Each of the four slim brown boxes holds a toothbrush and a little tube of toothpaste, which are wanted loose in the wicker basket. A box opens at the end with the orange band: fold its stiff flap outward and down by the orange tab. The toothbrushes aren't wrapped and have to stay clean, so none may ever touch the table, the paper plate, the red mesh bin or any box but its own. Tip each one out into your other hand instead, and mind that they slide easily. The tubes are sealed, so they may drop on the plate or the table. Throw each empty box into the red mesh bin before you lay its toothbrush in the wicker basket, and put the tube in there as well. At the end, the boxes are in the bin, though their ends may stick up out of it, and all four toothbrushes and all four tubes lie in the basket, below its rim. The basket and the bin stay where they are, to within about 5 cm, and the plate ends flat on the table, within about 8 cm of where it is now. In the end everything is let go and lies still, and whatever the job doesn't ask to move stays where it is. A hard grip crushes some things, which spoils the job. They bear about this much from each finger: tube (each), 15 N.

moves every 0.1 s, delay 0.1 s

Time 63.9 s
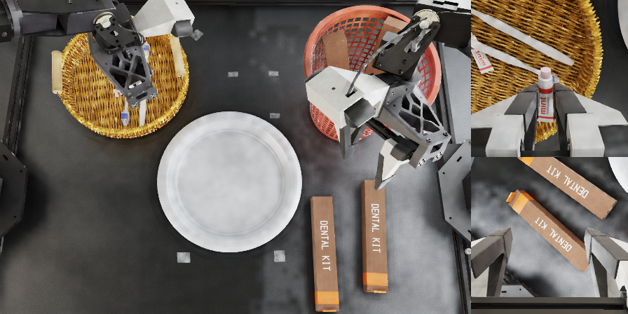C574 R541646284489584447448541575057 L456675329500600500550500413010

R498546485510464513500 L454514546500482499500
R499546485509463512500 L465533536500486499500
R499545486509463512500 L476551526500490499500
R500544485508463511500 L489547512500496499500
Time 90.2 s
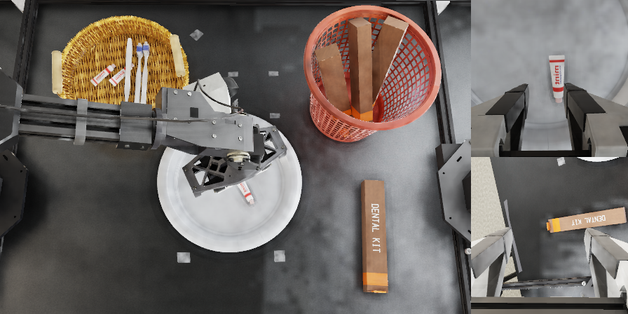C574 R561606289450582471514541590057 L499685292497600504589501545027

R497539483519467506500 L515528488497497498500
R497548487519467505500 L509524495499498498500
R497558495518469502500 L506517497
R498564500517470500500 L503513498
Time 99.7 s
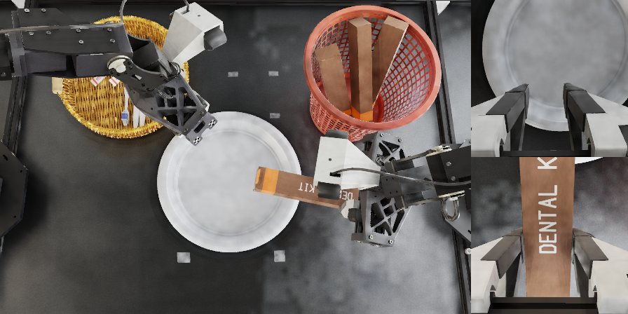C574 R540672281474596507520498598035 L484663306533594495563474427027

R491492504500502504490 L529477477513539486500
R492493503500501503490 L529477477514539486500
R492493503 L529478477514538486500
R492493503 L529479476515537486500
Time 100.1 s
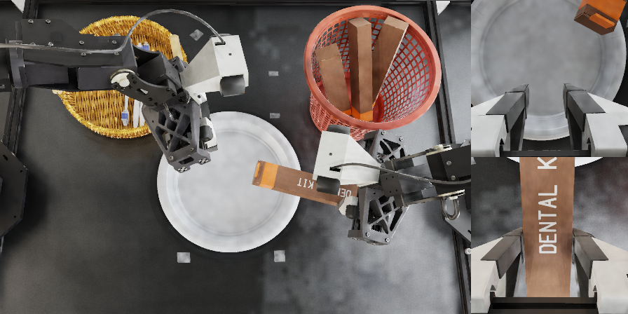C574 R539671281473596508523499597035 L491658298541591491515484403027

R494494502 L525482480512530488500
R496496501 L522485484509523490500
R498498501 L515488492505512493500
L511490497502505495500
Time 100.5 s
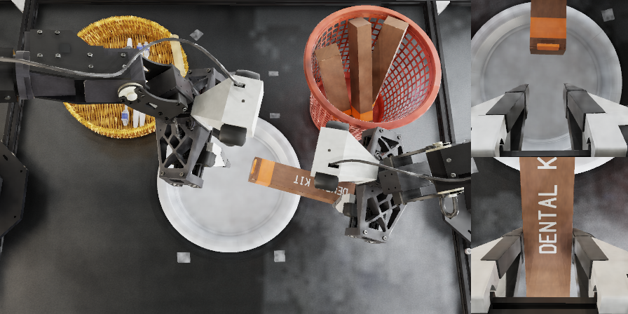C574 R538670282471595508523499597035 L497655292546588488480497402027

L508492499500501496500
L508492499500501496500
L508493499500500497500
L507493499
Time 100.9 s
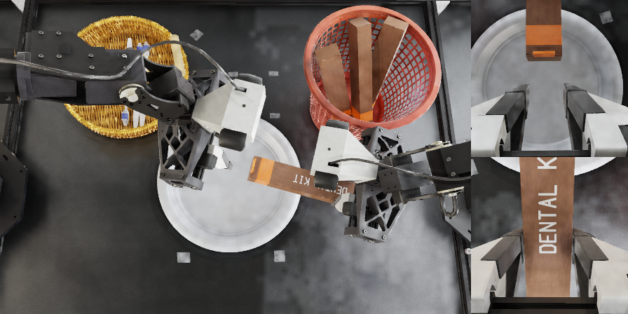C574 R537669282471595508524499597035 L498654292548587487476499403027

L505494499
L503496499
L502498500
hold
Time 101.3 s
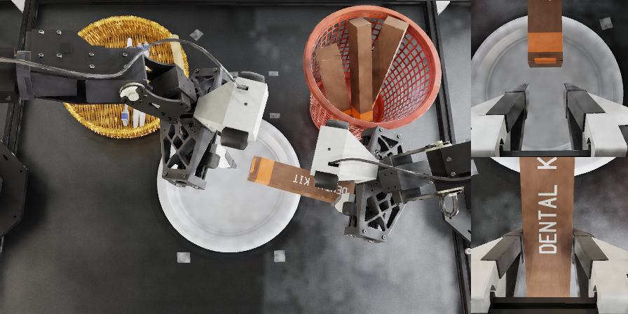C574 R537669282471595508524499597035 L499653291549586487476499403027

hold
hold
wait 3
L509506497500500500473
L519513495500500500473
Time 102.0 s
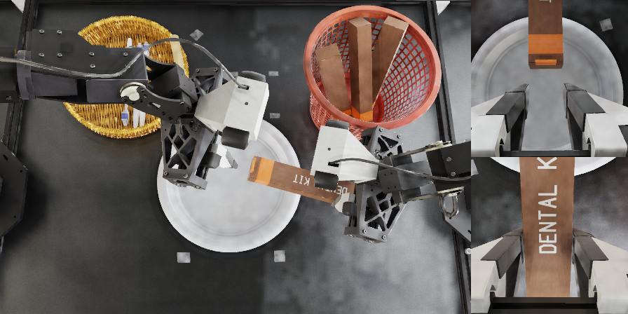C574 R537669282471595508524499597035 L500653291549586487476499403020

L523516494500500500486
L521515494
L515514497
L509514498
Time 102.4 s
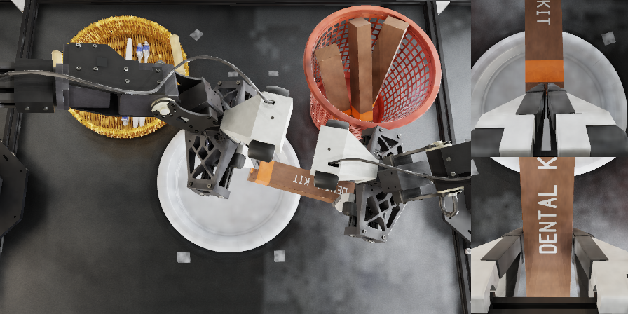C574 R537669282471595508524499597035 L507658289549586487476499403000

L502510499
L498506500
L489503503
L482503504
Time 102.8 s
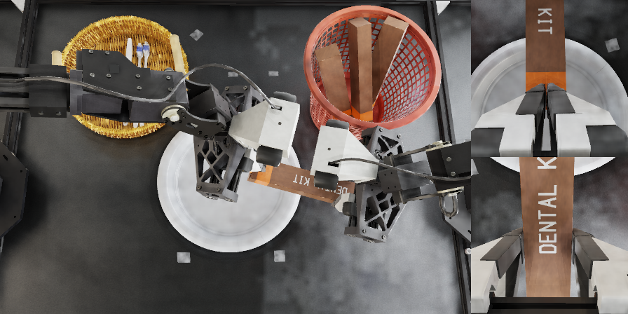C574 R537669282471595508524499597035 L509661289550586487476500403000

L477502506
L475503508
L477510509
L479515509
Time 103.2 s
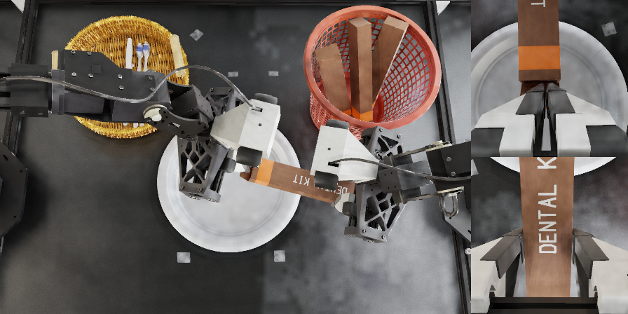C574 R537669282471595508524499597035 L503663289549586487475499403000

L485520507
L490523506
L498523503
L503525501
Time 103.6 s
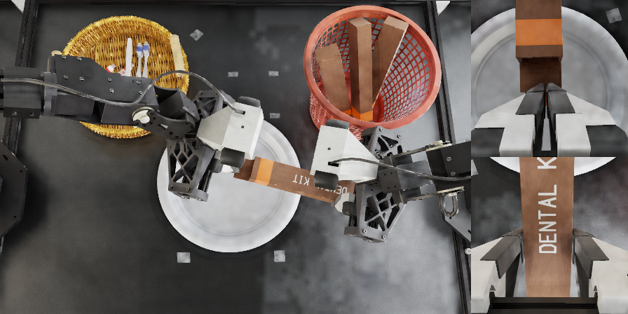C574 R537669282471595508524499597035 L500668291551585487475500403000

L502518501
L499510501
L498504501
L497503501
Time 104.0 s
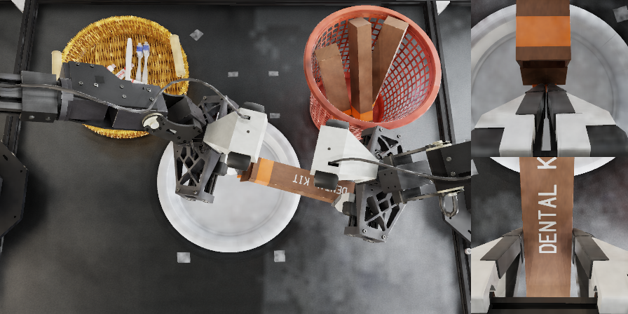C574 R537669282471595508524499597035 L501673291550586487476499403000

L497502501
L497502501
L497502501
L498502501
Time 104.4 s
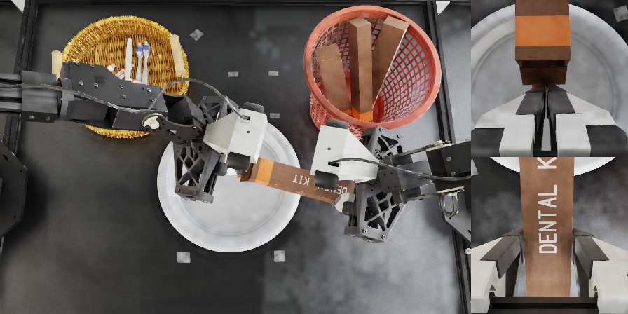C574 R537669282471595508524499597035 L501673291550586487476499403000

L498502500
hold
hold
hold
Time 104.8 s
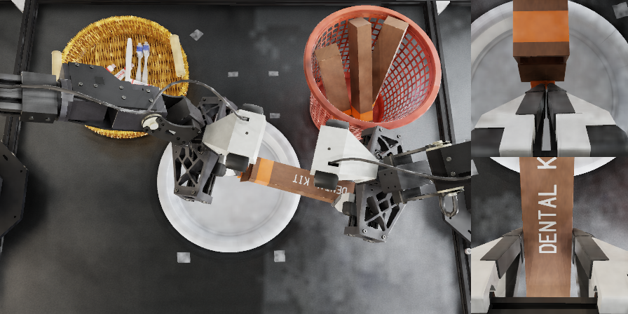C574 R537669282471595508524499597035 L500673291549586487476499403000

hold
R500492500499500494490 L496507502
R500484499497500489490 L491513503
R499482500496500485490 L487526505
R499481501496501484490 L486537506
R498482500496501483490 L489543505
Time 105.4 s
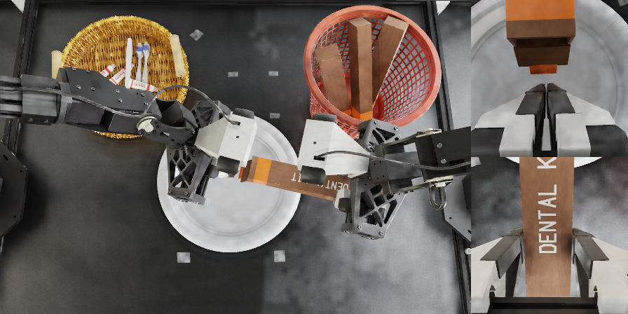C574 R537664282483598506523499597035 L497680292550586487475500403000

R498481500495501483490 L492542503
R497483500495500484490 L495532502
R496484500496500485490 L497523500
R495485500496501485490 L499512501
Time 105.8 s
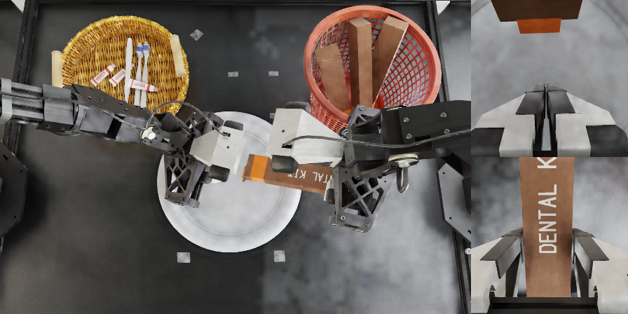C574 R536657283501600501523499597035 L495692292550586487475500403000

R495485500496501484490 L499506501
R494485501495500484490 L499503500
R494485501495500484490 L499502500
R496491500497500490490 L499502500
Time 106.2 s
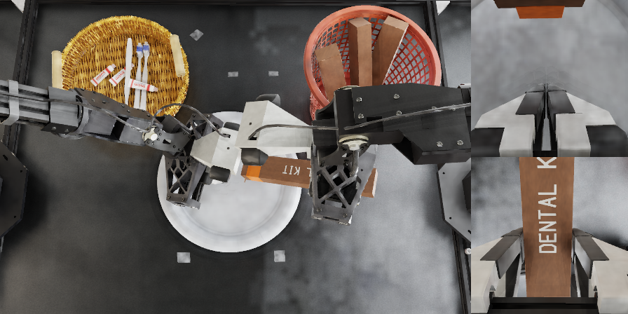C574 R533651283520598497523498597035 L495694293550586487476500403000

R500496499498500495490
R501499498
hold
R501500498
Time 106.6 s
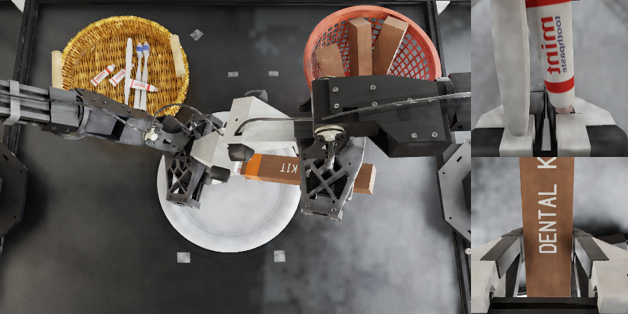C574 R532649283525597495524499597035 L495695293550586487476499403000

R501500498
hold
hold
R505510499502500506490 L498500500
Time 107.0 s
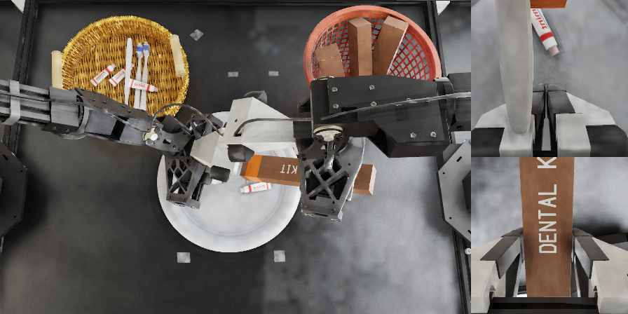C574 R532649283526596495523499597035 L494695293550586487476499403000

R510519498503500512490 L497500500
R513524497504500516490 L497500501
R514525495505500518490 L497498501
R512528495505499518490 L497497502
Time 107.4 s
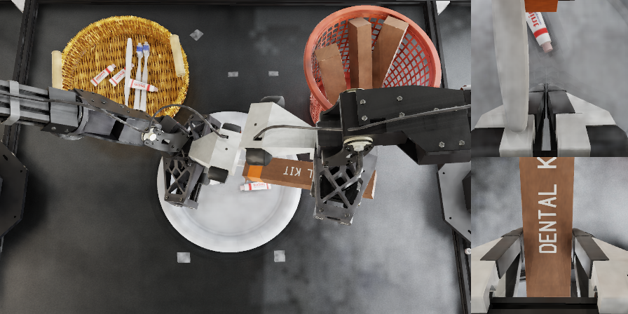C574 R534655283515599497524500597035 L494695293549586487476499403000

R511529495505499518490 L498496501
R508520497503500511490 L500496501
R505509498502500505490 L501495501
R504504499 L502495501
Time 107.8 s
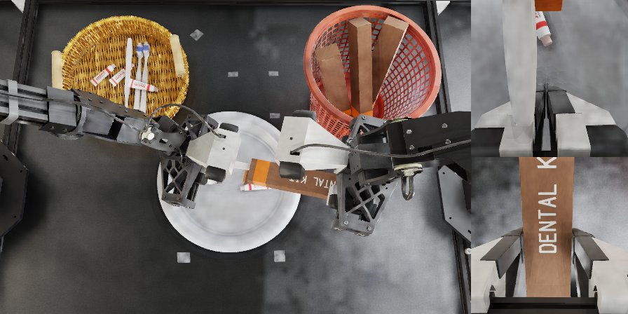C574 R537664282495600502524500597035 L492696293548586487476499403000

R503502499 L502495501
R503502499 L502495501
R504502498 L501496501
R503502499 L501497501
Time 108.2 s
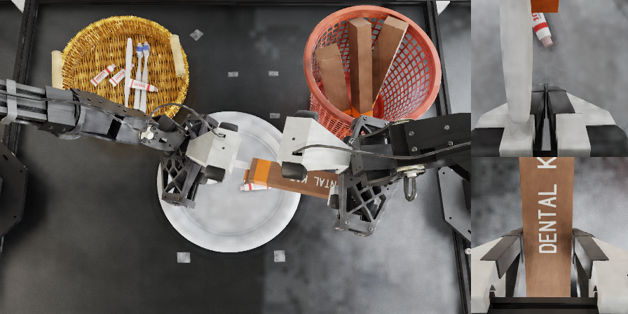C574 R538664282494600502524499597035 L492695293549586487476499403000

L501498500
hold
hold
L498494500500500500540
L496488501500500500540
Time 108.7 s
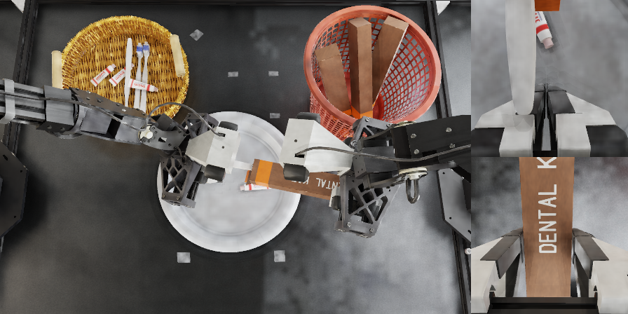C574 R538665282494600503524499597035 L493694293550586487476499403005

L494478501500500500540
L493471501500500500529
L494468501500501500516
L495467501500501501506
